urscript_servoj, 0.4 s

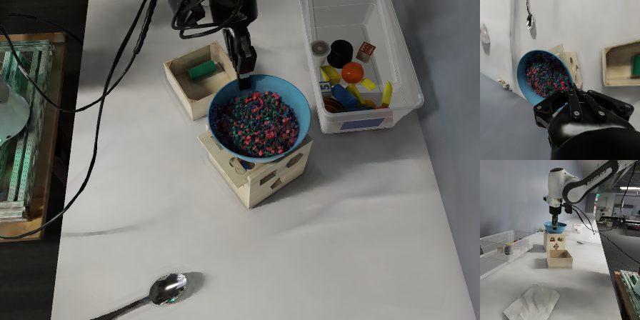R joints -3 2 -1 -121 -31 127 1, 572 -129 188, 9 -42 -90, -21 88 -43, 3. Camera 533 -614 842, 3 45 -89, 100 -7 0
servoj([-0.0607, 0.0305, -0.0191, -2.1066, -0.5374, 2.2173, 0.0225])
rq_move(246)

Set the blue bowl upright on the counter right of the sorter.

servoj([-0.0666, -0.0231, -0.0231, -2.0771, -0.5083, 2.1471, -0.0393])
rq_move(255)
